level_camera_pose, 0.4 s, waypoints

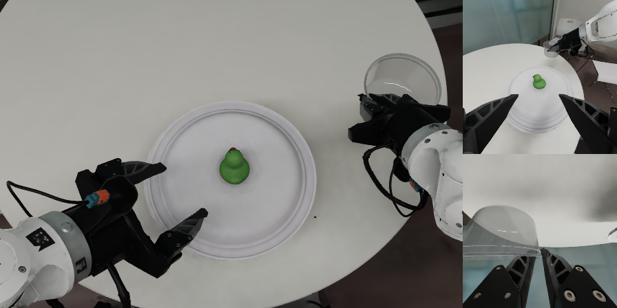R 221 637 354, -20 57 79, -97 0 -25, 4. L -66 549 169, 57 61 55, 70 0 -72, 70. Camera 750, 0 93 37, 100 0 0
R555659338480557579403500475004 L484637292557561555570500428070

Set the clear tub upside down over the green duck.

R541636332463521591408475469000
